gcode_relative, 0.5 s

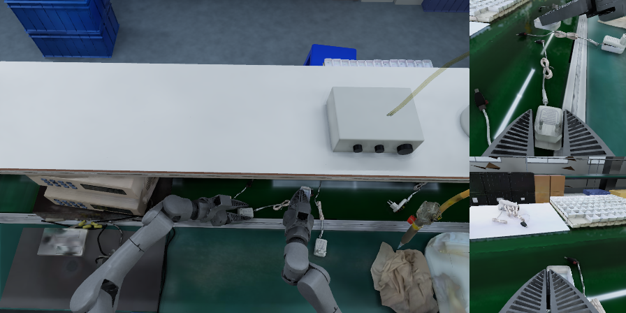R 531 -182 91, 88 -17 -45, -19 -98 1, 1. L 472 18 25, 19 -75 -63, -97 -25 1, 42. Camera 67 43 1278, 46 2 -89, 3 -100 0

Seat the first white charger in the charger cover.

T1 G91 G1 X-60.7 Y40.0 Z0.1 A0.0 B0.0 C-1.4 S0.0
T2 G91 G1 X3.1 Y-0.1 Z21.8 A0.3 B0.3 C0.4 S0.0
